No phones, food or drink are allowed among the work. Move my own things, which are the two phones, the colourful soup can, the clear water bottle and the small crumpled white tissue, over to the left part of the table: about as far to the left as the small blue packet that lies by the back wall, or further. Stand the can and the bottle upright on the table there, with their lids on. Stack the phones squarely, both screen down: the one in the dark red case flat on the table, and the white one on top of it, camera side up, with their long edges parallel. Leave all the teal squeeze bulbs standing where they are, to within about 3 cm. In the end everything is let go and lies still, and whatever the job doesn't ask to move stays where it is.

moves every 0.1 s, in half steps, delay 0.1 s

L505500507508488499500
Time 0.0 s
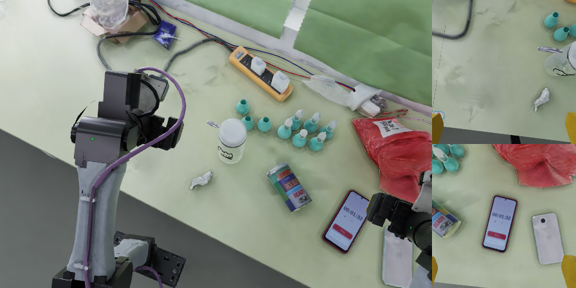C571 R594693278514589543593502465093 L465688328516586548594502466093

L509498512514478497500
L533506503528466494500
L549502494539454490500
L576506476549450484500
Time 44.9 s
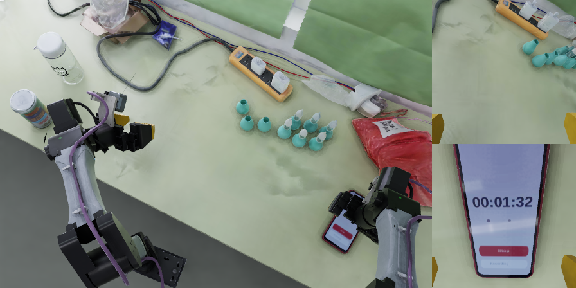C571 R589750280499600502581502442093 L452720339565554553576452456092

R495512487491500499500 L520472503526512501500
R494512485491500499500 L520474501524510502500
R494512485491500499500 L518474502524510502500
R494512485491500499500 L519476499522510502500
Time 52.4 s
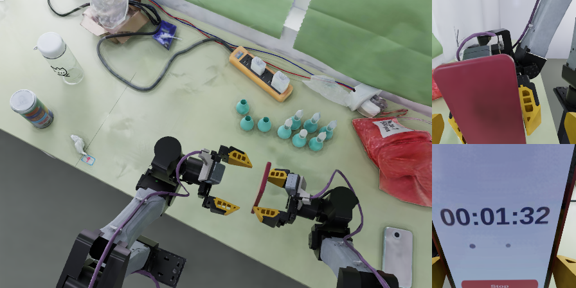C571 R525723294405503530530515594078 L517707293595500468468502405092

R497458499529490498490 L507510519494482502500
R498458501529490498490 L504510518493484503500
R498460501529490498490 L504510518494484502500
R497462499526490497490 L504510516493484503500
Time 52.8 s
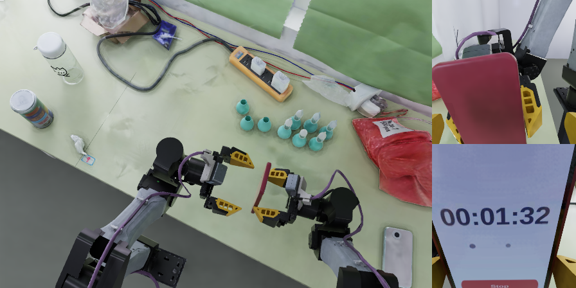C571 R524723294405502530530514594078 L517707293595500469469502405092

R497462499526490497490 L504510516494484502500
R497462499526490497490 L504510516494484502500
R497462499526490497490 L504510516494484502500
R497462499526490497490 L504510516494486502500
R498462501526490497490 L504510516494486502500
R498462501526492497490 L504510516494486502500
R498462501526492497490 L504510516494486502500
R498462501526492497490 L504510516494486502500
R498462501526492497490 L504510516494486502500
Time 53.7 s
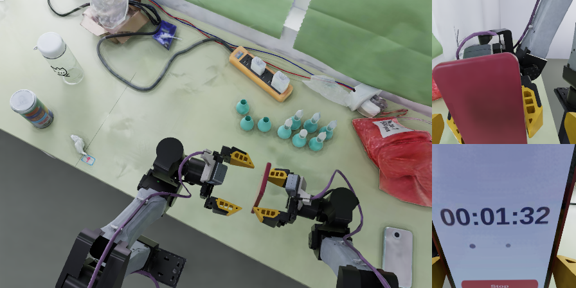C571 R524723294404502529529514595078 L518707294595500469469502405092

R498462501526492497490 L503510514494486502500
R498464501525492497490 L502510510494490502500
R497470499520494497490 L500508504496494501500
R499480496515496499490 L499504503
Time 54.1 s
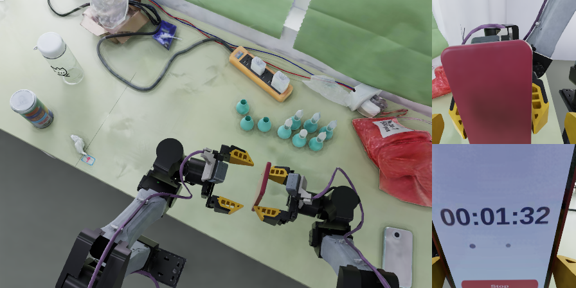C571 R524720295404501527527508596078 L518708295596500473473500404092

R499484496510498498490 L499504503
R499486496508498499490 L499506503
R499488498506498500490 L498504501
R499488498 L498506501
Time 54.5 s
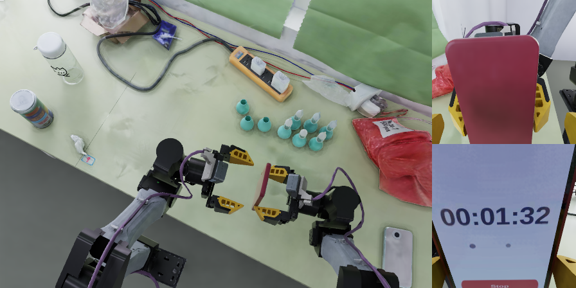C571 R524720294403501526526505596078 L518707295596500474474500404092

R499488498506500500490 L498504501
R500490500 L498504501
R500492500 L499504503
R500492500 L499504503
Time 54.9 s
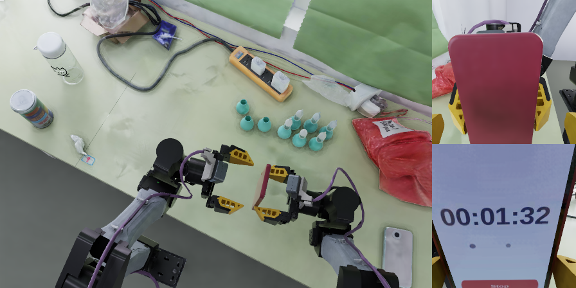C571 R524719294403500525525503597078 L518708295596500474474500404092

R500494500 L498504501
R500494500 L499504503
R500494500 L508504504498494501500
R500494500 L517504506500492500500
R500494500 L526504505500494500500
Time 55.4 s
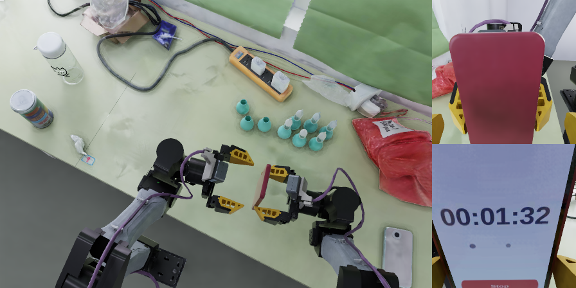C571 R524719294403500525525502597078 L519708295597500474474500403092

R500494500 L530504506500494500500
R500496500 L528500507
R500496500 L527494505502494499500
R500496500 L526490505503494497500
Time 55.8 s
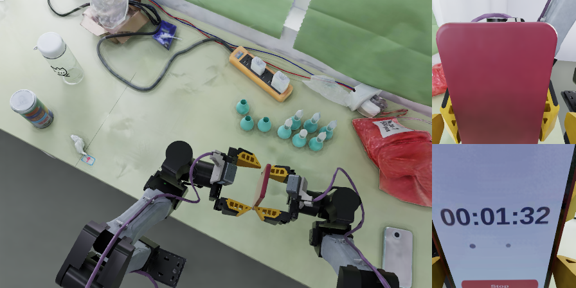C571 R524719294403500525525503597078 L523710294597501474474497403092

L524488506503494497500
L522486507503496497500
L520484503505498496500
L515484505505498496500
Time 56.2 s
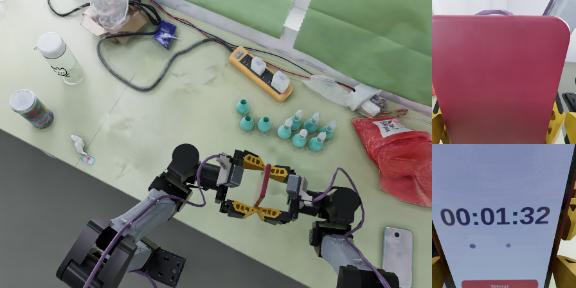C571 R524719294403500525525503597078 L526710293597502474474496403092

L510482509507498495500
L506482511507496495500
L504482511507498495500
L503482509505498496500
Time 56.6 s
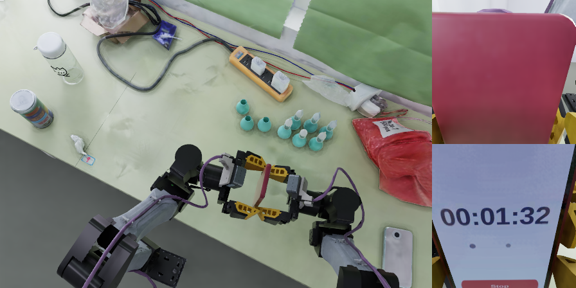C571 R524718294403500525525502597078 L527711293597502474474496403092

L503482509505498496500
L503482507505498496500
L503482507507498495500
L503482507507498495500
L503482507507498495500
L503482507507498495500
L503482507505498496500
L503484507506498498500
L502490506
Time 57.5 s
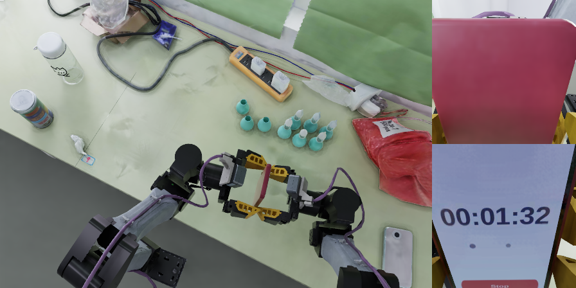C571 R524718294403500525525502597078 L527709293597501474474497403092

L501494504
L501496502
hold
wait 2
L501498502500500500460
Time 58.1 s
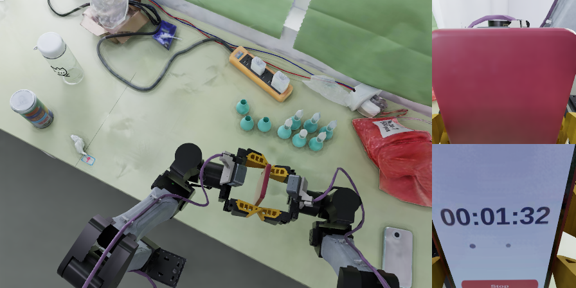C571 R524718294403500525525502597078 L528709294597501475475498403092

L500498500502500499460
L500500500500500500460
L500500500500500500460
L500500500500500500460
